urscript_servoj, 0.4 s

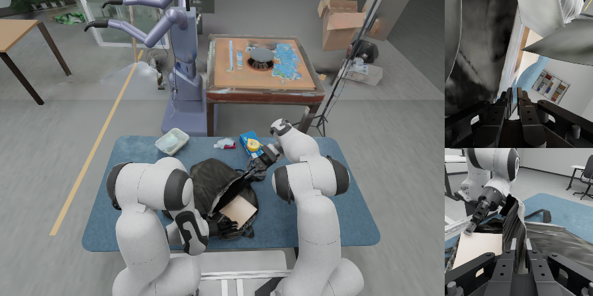R joints 19 38 -25 -101 60 74 157, 493 -62 179, -52 78 -35, 80 59 11, 9. L joints 13 18 -25 -167 -123 117 23, 278 -4 65, 30 -87 -38, 57 -16 81, 7. Camera -98 78 1133, 62 -1 -78, 2 -100 3
servoj([0.3378, 0.6686, -0.4404, -1.7560, 1.0534, 1.2898, 2.7404]) # right
rq_move(227) # right
servoj([0.2183, 0.3186, -0.4340, -2.9064, -2.1543, 2.0431, 0.4003]) # left
rq_move(235) # left

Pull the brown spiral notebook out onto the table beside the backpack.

servoj([0.3400, 0.6621, -0.4433, -1.7620, 1.0570, 1.2934, 2.7439]) # right
rq_move(254) # right
servoj([0.2202, 0.3006, -0.4391, -2.9348, -2.1868, 2.0346, 0.4082]) # left
rq_move(255) # left
